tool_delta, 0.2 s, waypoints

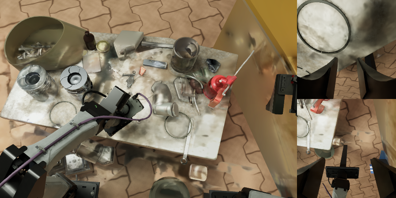R 394 583 203, -1 90 44, 100 3 -4, 87. L -127 835 214, 14 96 23, 57 11 -81, 35. Camera 888, 1 93 36, 100 -2 0

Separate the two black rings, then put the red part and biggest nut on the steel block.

R500500500 L546507499511512476501
